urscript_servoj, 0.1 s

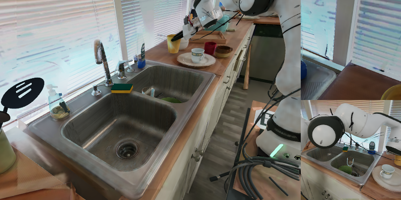R joints -42 38 0 -79 71 128 -68, 700 -439 136, 81 29 -51, 42 -90 14, 12. Camera 199 654 445, 45 -68 -58, -85 -53 -3
servoj([-0.7401, 0.6704, 0.0044, -1.3754, 1.2413, 2.2345, -1.1946])
rq_move(211)

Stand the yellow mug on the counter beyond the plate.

servoj([-0.7407, 0.6747, 0.0064, -1.3812, 1.2486, 2.2380, -1.2021])
rq_move(255)
